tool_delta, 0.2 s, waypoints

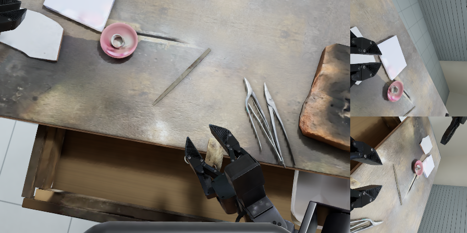R 53 735 111, -41 56 72, 87 -1 49, 45. L -318 704 364, 62 61 49, 62 0 -79, 16. Camera 821, 0 98 20, 100 0 0

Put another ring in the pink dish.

R475503470498499503501 L500500500500500500501
